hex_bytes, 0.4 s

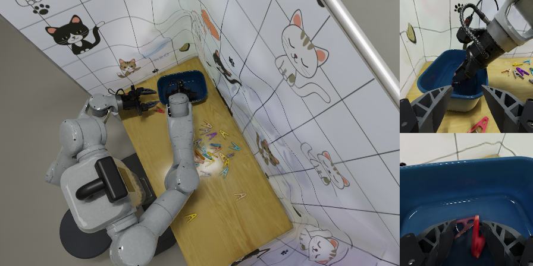R -88 1269 498, 0 78 63, 100 -3 3, 40. L -209 1192 434, 89 35 28, 31 -3 -95, 43. Camera 1298, 0 98 21, 100 0 0

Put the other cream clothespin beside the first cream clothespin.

8B781B6FF80D7F07B07BD800800800800800800750
